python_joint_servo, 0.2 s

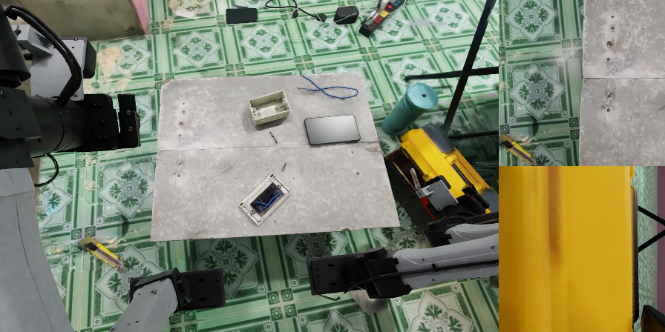R joints -76 127 26 70 -28 -98, 168 -556 -44, 63 -62 -46, 22 -42 88, 71. L joints 12 77 98 -83 6 12, 277 249 297, 46 0 -89, -2 -100 -1, 98. Camera 79 64 668, 29 -7 -95, -10 -99 4
right.servo_j([-1.331, 2.218, 0.456, 1.213, -0.486, -1.705])
right.gripper.move(0.071)
left.servo_j([0.218, 1.346, 1.702, -1.453, 0.097, 0.215])
left.gripper.move(0.098)

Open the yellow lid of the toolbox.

right.servo_j([-1.330, 2.193, 0.446, 1.213, -0.410, -1.681])
right.gripper.move(0.098)
